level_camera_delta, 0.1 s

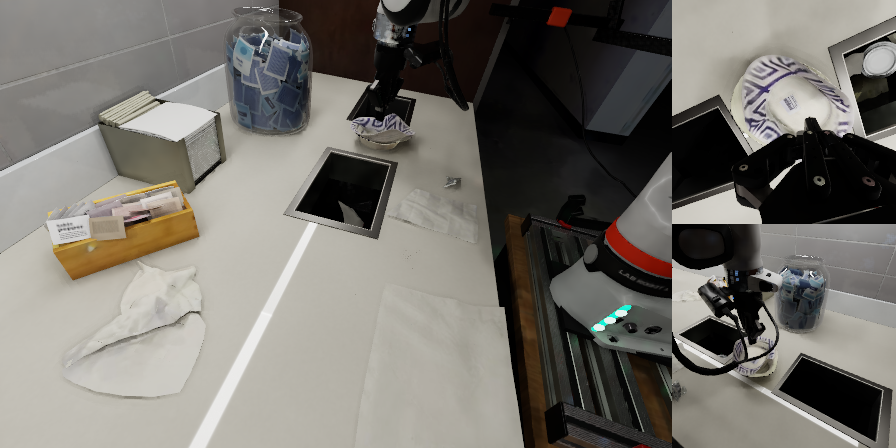R 144 320 783, 2 100 -1, -64 0 -77, 3. Camera 402, 7 66 75, 100 -10 0

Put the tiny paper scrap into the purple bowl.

R498535498501500501497
